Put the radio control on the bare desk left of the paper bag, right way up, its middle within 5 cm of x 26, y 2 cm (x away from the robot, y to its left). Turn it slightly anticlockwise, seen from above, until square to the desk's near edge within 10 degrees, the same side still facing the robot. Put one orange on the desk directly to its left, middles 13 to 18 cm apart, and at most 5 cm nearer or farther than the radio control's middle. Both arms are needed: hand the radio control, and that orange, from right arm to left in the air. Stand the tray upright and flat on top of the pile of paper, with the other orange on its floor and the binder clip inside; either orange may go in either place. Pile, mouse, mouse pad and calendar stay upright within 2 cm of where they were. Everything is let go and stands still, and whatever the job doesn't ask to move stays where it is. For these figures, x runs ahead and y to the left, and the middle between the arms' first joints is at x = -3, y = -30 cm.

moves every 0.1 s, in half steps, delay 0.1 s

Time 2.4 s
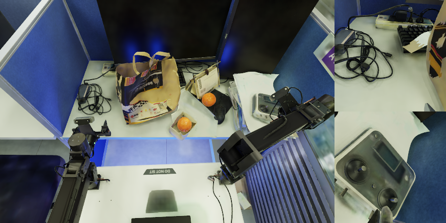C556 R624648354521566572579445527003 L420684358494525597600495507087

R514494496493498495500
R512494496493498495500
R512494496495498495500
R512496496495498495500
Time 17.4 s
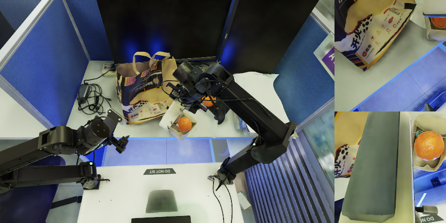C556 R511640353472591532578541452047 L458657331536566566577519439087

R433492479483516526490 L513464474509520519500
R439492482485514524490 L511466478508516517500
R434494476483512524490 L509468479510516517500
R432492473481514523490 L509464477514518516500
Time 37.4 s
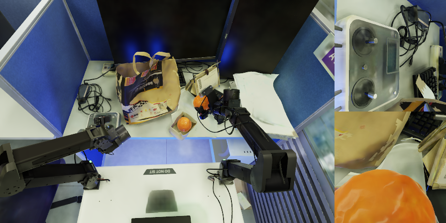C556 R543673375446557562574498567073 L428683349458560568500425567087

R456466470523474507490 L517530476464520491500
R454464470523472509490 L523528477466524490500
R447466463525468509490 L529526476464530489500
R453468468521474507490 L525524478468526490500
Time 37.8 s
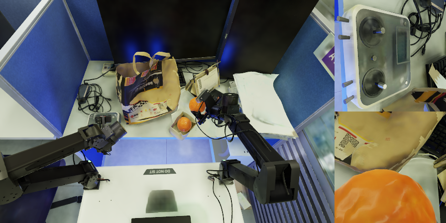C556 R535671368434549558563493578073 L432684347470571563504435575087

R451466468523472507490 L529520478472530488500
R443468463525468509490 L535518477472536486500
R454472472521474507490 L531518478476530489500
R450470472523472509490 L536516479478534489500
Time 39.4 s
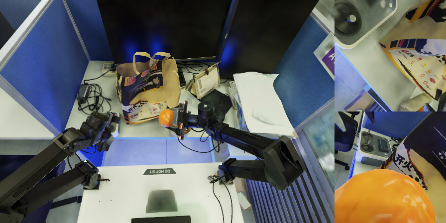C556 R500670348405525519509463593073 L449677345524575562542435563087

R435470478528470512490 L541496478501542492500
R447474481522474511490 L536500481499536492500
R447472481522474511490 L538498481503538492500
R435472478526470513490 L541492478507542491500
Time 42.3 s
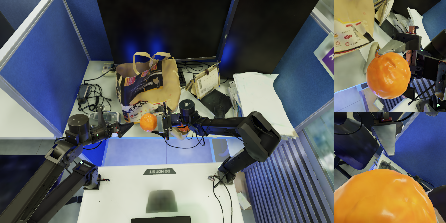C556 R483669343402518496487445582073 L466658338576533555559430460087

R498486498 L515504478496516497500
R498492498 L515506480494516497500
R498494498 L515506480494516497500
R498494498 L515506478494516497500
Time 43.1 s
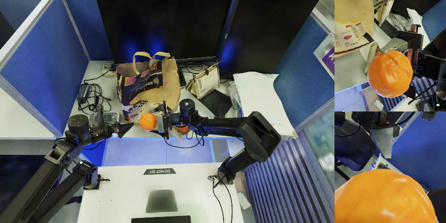C556 R483667343401516496487443581073 L466658338576533555559430459087

R500496498 L515506480494516497500
R500496498 L515506478494516497500
R500496498 L515504478496516497500
L515504478496516497500
L515506478494516497500
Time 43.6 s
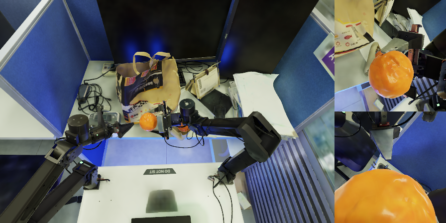C556 R483667343401516495487443581073 L466658338576533555559430460087

L515506478494516497500
L515506478494516497500
L515506478494516497500
L515506478494516497500
L514504482496512497500
L509504489497508496500
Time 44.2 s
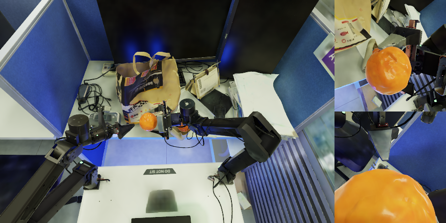C556 R483667343401516495487443581073 L468658336579533551557429458087

L505504493
L503500496
L503498496
L503498496
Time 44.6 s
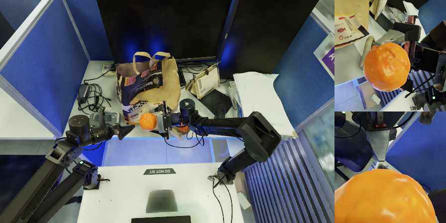C556 R483667343401516495487443581073 L468658336580533551556429458087

L523504505
L542512515
L558516525
L561516532
L559512534
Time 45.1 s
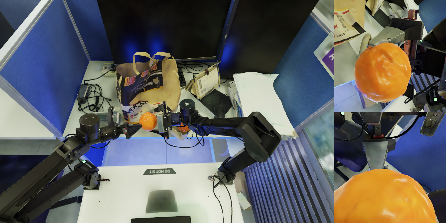C556 R483667343401516495487443581073 L477662339580535549556429458087

L555512535
L548508530
L542508525
L524502515501500496460
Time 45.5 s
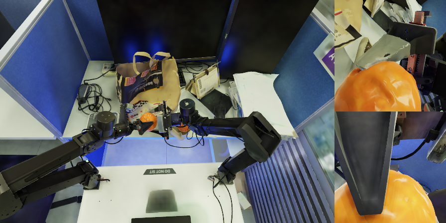C556 R483667343401516495487443581073 L487666345580535549557429458087

L511494505501502496460
L504494499502502498460
L502494500500500498460
L502494500500500498460
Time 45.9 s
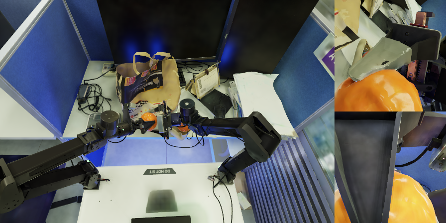C556 R483667343401516495487443581073 L488666346580534549556429458070

L502496500500502498460
L502494500500502498460
R498500500498500500515 L502494500
R498500498500500500515 L502496498
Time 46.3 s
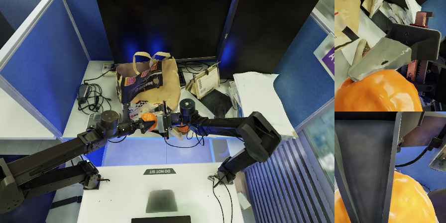C556 R483667343401516496487443581074 L488666346580535549557429458070

R500500498500500500513 L502496498
R502508502 L504492497
R503512504496502497500 L504490497
R503512504496502497500 L504490497
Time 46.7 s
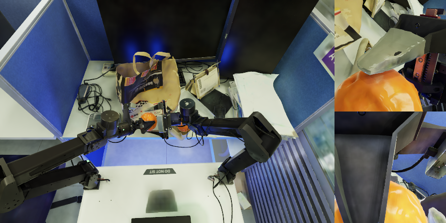C556 R482665343401514494487441580087 L487667346579536549558429459070

R503512504496502497500 L504490497
R529510506495502495500 L504490497
R557508506495502495500 L504490497
R576508508495504495500 L504490497
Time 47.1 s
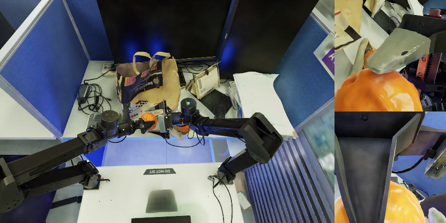C556 R487664343401513493487441580087 L488667346579535549557429459070

R580510508495504493500 L504494497
R559516502493502491500 L502494500
R542518500492500487500 L484496502498492502490
R536522501494500483500 L466496504497486506490
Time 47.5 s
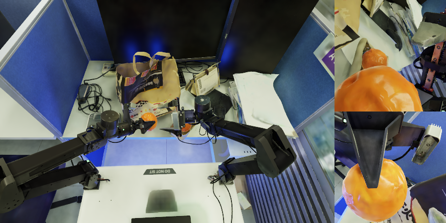C556 R498662344401515495487441579087 L487667346580536549557429459070

R533518504493500481500 L441500508492474513490
R526520501493500479500 L427502510490468517490
R522522501493500479494 L418506509489466520490
R522522501495500476494 L416510509487466522490
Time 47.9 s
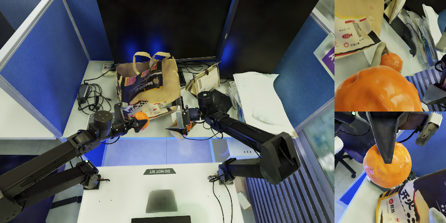C556 R502661345403524494481441579085 L475667347566545560569433473070

R516522500494500483500 L444508505490476515490
R518522500494500483500 L444506505490476513490
R523520503495502478500 L432504507488472516490
R518520502496502482500 L446502505492476513490
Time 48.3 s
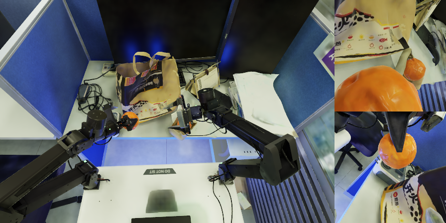C556 R505661345405532493475442577082 L463668348551555566579439490070

R520524501493502479495 L444504503492476515490
R525524503495502474495 L432506505490472517490
R522522501493502479500 L444502507494478513490
R524524499493502477495 L442506506492478515490
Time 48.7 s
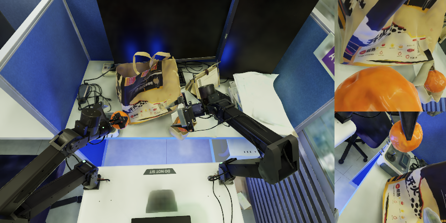C556 R508661346409540494470443576077 L452668350535562570584446506070

R531522502494502471500 L434508505490474517490
R526520501495500476500 L446504505492478515490
R530526498494500473495 L442508506492478515490
R536524499496500466500 L432512507490474517490
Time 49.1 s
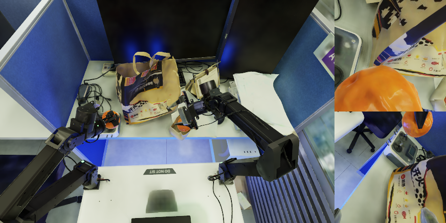C556 R512661347414551494463446575071 L442670351521568570586454520070

R532520498494500471500 L442510506492478515490
R536522497494500467494 L441514508492478517490
R542522498495500460495 L431516511490476517490
R540520497493500465500 L439514508492478517490
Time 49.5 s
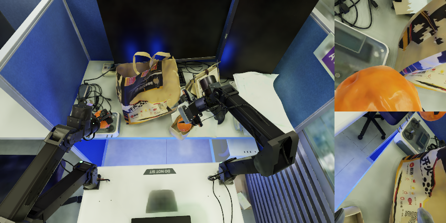C556 R517660349424565495453451573064 L430673353503574568586463536070

R542522494493500465494 L439514508492480517490
R546522496493500463494 L433518511490476517490
R542518496493500465500 L437518512492478515490
R542522494493500465493 L437518514494478517490
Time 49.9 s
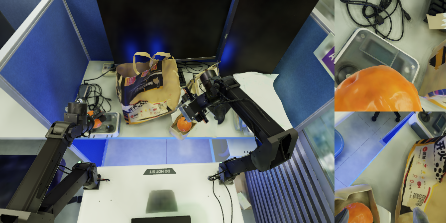C556 R522660351437578496445459572059 L419676354487578562582474550070

R544526496495500462493 L430522517492476517490
R540526495493500465500 L433522515492476517490
R540528495493500463493 L433522513492476517490
R542530496495500460494 L427524516492476519490
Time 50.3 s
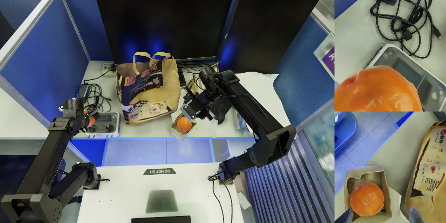C556 R527661352452588498438468571050 L408680357473579555576483562070

R540530495495500462500 L431522513492476519490
R538534495495500462492 L431520513492476519490
R540536497495500460492 L427522514490474519490
R538534497493500465495 L431520511490476517490
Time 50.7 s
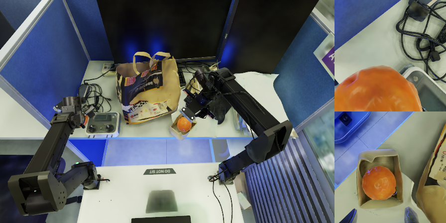C556 R532665354470595500431478570040 L396686360458579545567494574070

R540538499495500460492 L435526513492478517490
R542542500496500456492 L435534515494480517490
R538534497495500464495 L451526511498484514490
R538548497496502466494 L467538506497490510490
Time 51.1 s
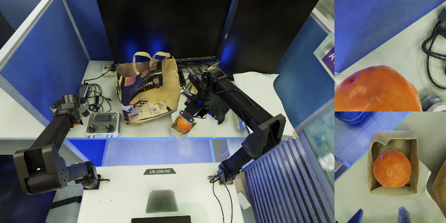C556 R536669356488599502427490568032 L386692363448577536559502581070

R540568495495500462494 L473554508499494506490
R533556494494500469500 L480544503499496506490
R523550493495502480500 L486532502
R519556489495502491500 L487530506
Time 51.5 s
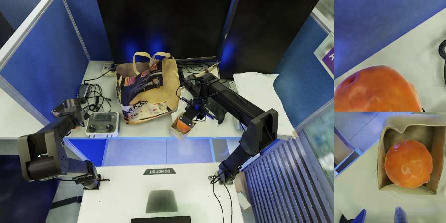C556 R538678357501600503426499567026 L383700364446576536558502582070

R519544487493502491500 L488536502
R517520490495502493500 L492532497
R515508488493502493500 L494516497499498504515
R516508486493502491500 L494506497498498502515
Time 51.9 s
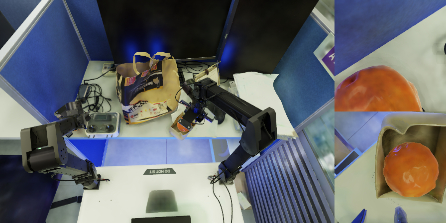C556 R538682357501600503426499567026 L382706365445575536557502582071

R518508485493502491500 L497506492496498501512
R518508485493502491500 L499506490
R518508485493502491500 L499506490
R518508485493502491500 L499506490
